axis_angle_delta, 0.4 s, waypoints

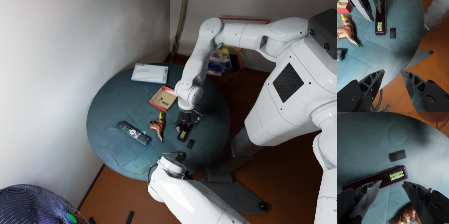R 335 -46 57, -2 16 -99, 70 71 10, 57. L 367 176 85, -16 -34 -93, -90 44 0, 40. Camera 398 336 753, 3 -57 -82, -100 -5 0

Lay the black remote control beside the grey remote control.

right position: -1.8 -2.9 -0.2; rotation: 0.39 0.16 -0.91 28.8; gripper: 5.8
left position: 0.0 0.0 0.0; gripper: 4.0
